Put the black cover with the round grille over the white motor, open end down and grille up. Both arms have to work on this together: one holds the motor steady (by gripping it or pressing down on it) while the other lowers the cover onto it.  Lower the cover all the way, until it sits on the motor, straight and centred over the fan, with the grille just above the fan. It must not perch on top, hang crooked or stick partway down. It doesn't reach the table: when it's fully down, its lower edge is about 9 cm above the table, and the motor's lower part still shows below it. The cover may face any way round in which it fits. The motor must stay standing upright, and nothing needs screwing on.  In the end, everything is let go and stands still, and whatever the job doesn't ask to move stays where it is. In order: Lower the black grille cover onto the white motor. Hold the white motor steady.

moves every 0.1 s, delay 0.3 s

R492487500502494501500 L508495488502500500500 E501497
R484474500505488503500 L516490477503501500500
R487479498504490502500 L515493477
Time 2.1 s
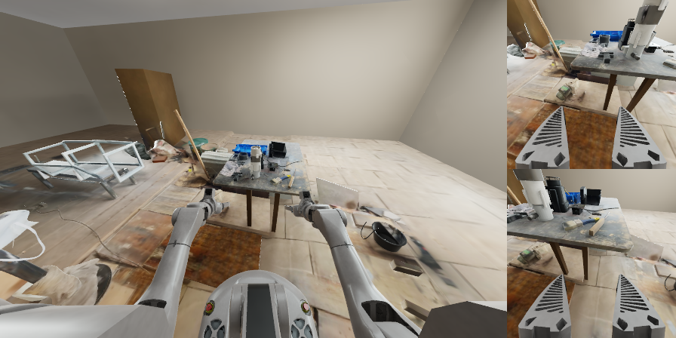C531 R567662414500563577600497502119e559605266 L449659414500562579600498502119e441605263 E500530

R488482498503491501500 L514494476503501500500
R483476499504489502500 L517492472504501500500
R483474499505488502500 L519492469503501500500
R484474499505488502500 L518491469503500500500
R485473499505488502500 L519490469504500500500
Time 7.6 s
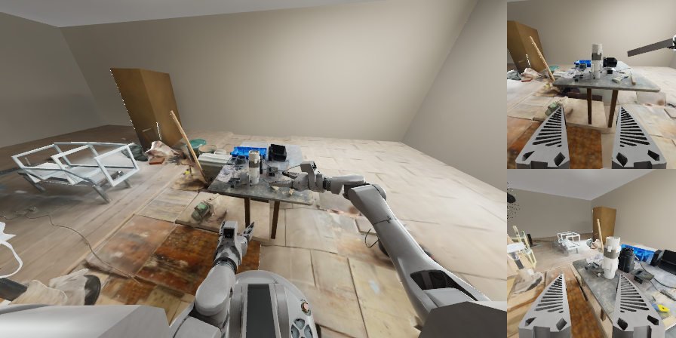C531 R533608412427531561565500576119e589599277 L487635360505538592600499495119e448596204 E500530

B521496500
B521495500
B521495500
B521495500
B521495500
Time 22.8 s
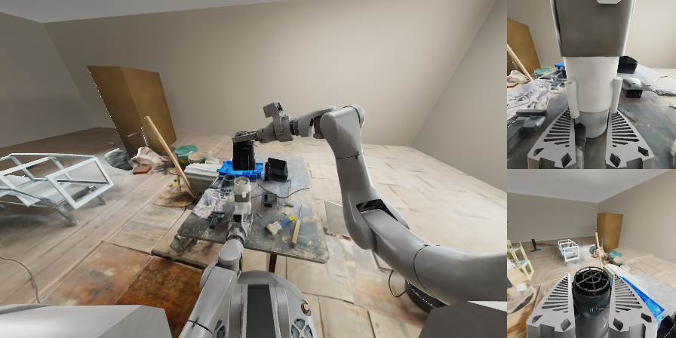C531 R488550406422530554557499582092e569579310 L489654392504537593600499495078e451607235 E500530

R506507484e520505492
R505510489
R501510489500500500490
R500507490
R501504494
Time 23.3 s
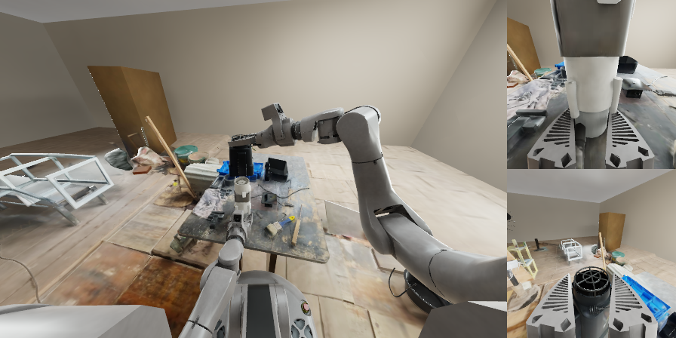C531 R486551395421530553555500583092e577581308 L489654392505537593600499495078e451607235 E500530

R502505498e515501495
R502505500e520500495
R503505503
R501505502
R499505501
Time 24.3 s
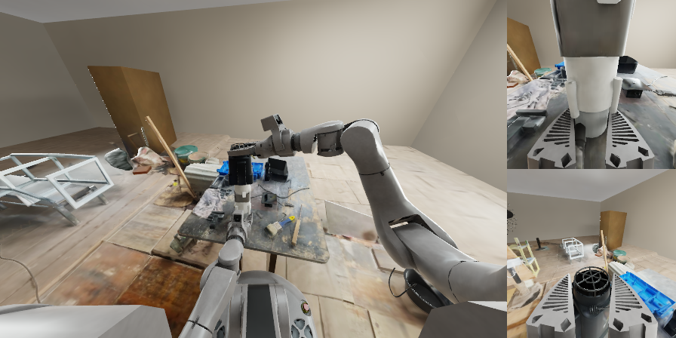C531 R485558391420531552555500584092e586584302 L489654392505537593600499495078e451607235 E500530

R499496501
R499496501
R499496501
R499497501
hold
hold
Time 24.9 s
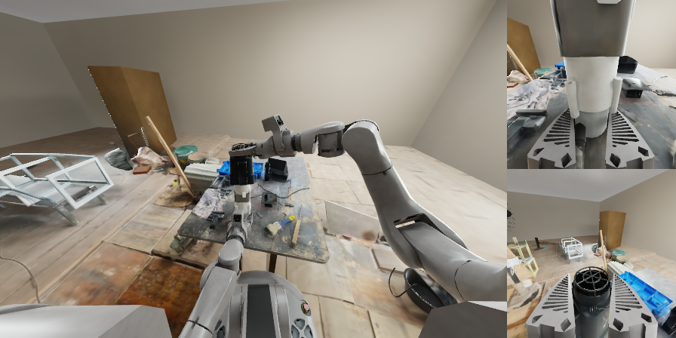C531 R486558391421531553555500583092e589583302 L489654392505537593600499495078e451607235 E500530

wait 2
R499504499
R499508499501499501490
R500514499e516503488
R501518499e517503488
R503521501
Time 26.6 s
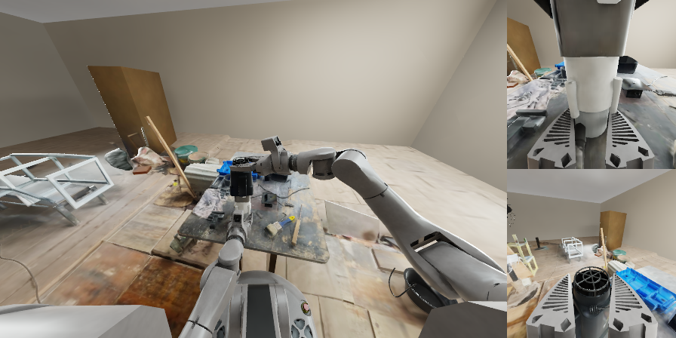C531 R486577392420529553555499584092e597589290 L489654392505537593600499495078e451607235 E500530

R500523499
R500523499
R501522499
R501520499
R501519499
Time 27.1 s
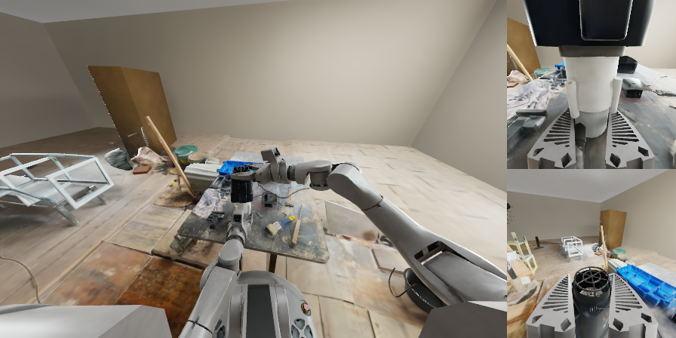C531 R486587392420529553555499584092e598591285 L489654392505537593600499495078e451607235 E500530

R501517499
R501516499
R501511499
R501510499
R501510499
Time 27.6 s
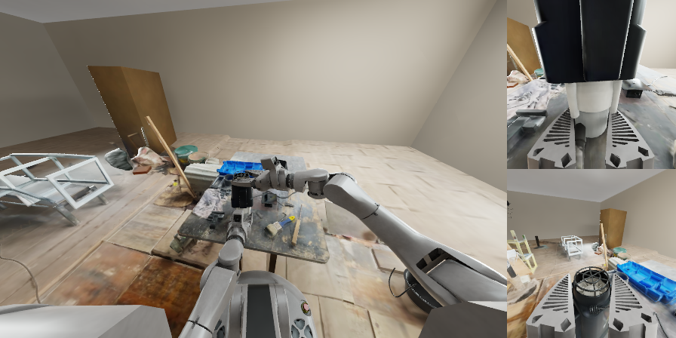C531 R486594392420529553555499584092e599593281 L489654392505537593600499495078e451607235 E500530

R501511499
R501508499
R501507499
R500508499
R500509499
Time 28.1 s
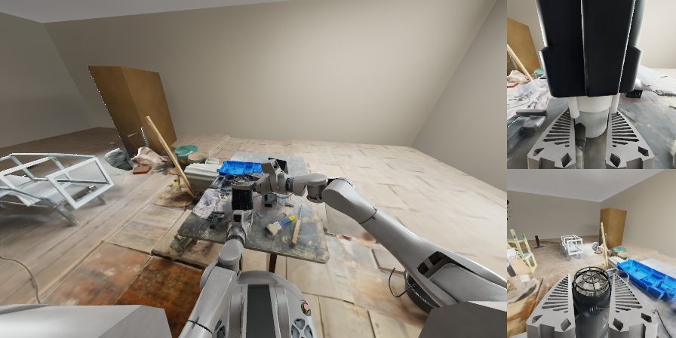C531 R486598392420529553555500584092e599594280 L489654392505537593600499495078e451607235 E500530

R501508499
R501506499
R501504499
R500503499
R500503499
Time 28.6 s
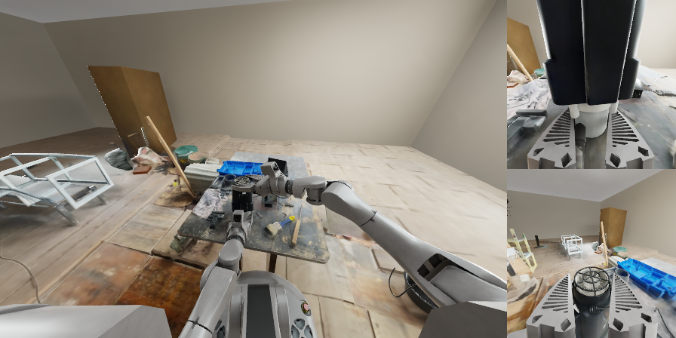C531 R486600392420529553555500584092e599594279 L489654392505537593600499495078e451607235 E500530

R500503499
R500502499
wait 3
R500501500499500500529 L500500500500500500540
R500501500499500500529 L500500500500500500540
R501501500500501500521 L498500500500500500528
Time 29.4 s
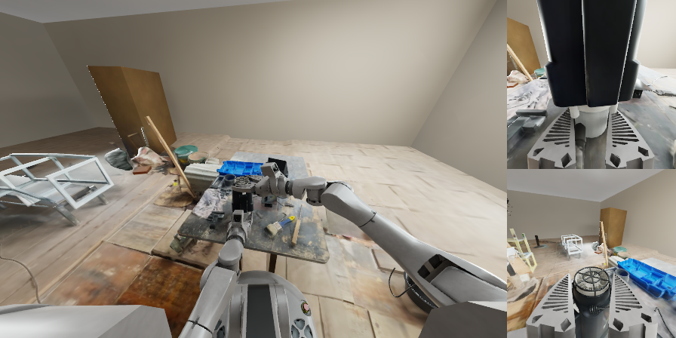C531 R486601391420529553555499584092e599594278 L489654392505537593600499495078e451607235 E500530

L498500500500500500507
L498500500
R500498501 L498500500
R500498501 L498500500
hold
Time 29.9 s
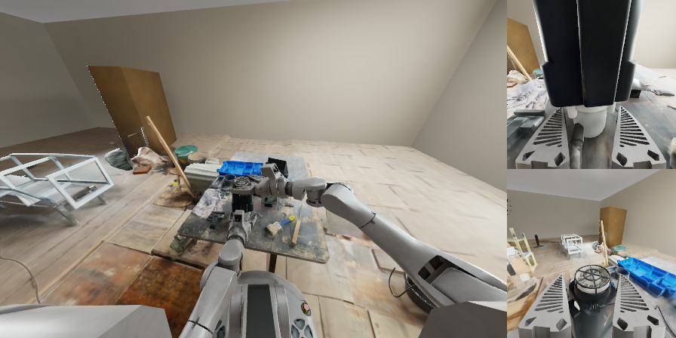C531 R486602391420529553555500584119e599594278 L490654392505537593600499495118e451607235 E500530

R509495495 L498495490
R517490489 L498490480
R524489483 L498488470
R526489480 L499486465
R521493483 L499489471
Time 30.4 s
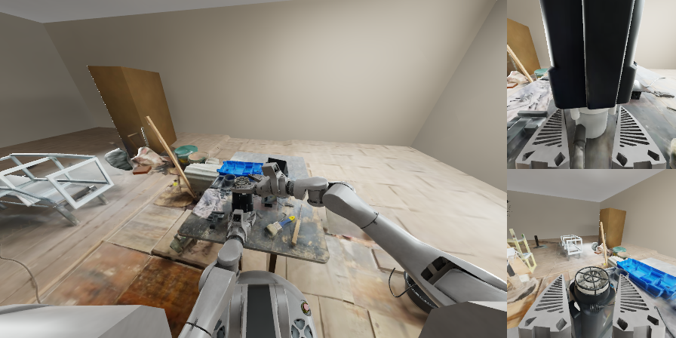C531 R488599390420528553555499583119e600594277 L489651390505536593600499495118e451606233 E500530

R523491480 L498486469
R529484477 L497480463
R528485477 L498480463
R522491479 L498484468
R511499486 L499493481
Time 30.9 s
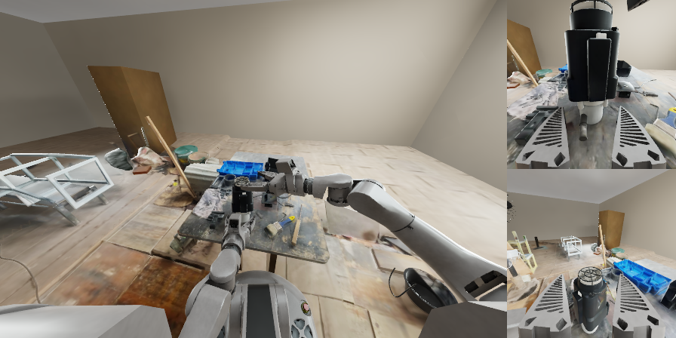C531 R500590383421528554556499583119e610590270 L488643376505536593600499495118e449603220 E500530

R503504493 L499500492
R500503497 L500502497
R500502498
R500502498e497503501 L500501498
R500501498e497503501
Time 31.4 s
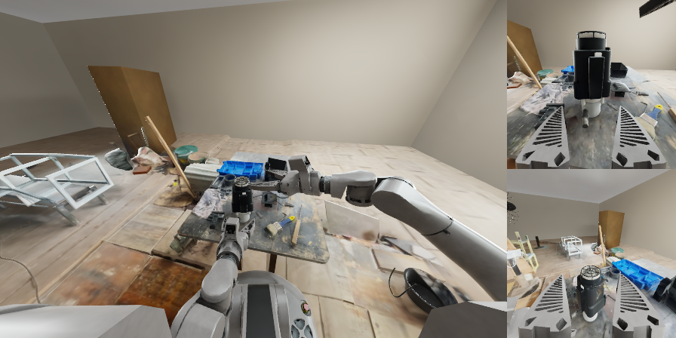C531 R508586377421529554556499583119e617586264 L488637367505537593600499495118e448599210 E500530

hold
hold
hold
hold
hold
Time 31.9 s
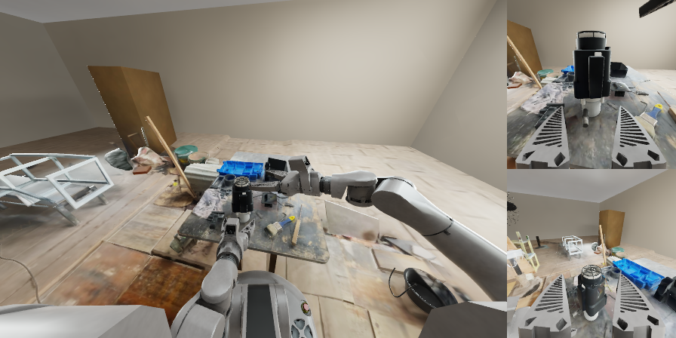C531 R508586377420529553555500583119e616587264 L488637366505537593600499495118e448599210 E500530

hold
hold
hold
hold
hold
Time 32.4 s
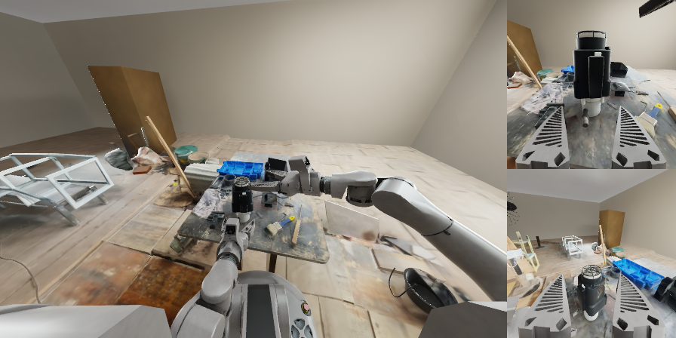C531 R508586377420529553555500583119e616587264 L488637366505537593600499495118e448599210 E500530

hold
hold
hold
hold
hold
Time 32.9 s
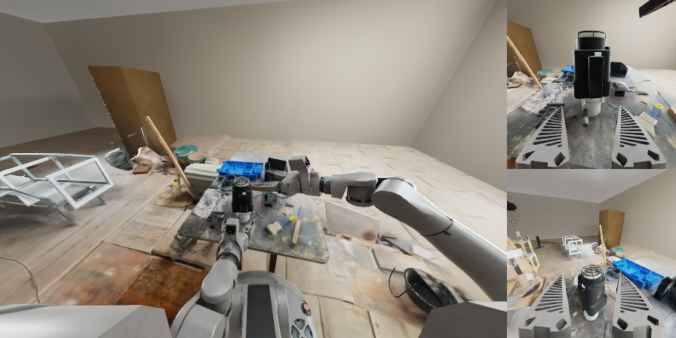C531 R508586377420529553555500583119e616587264 L488637366505537593600499495118e448599210 E500530

done
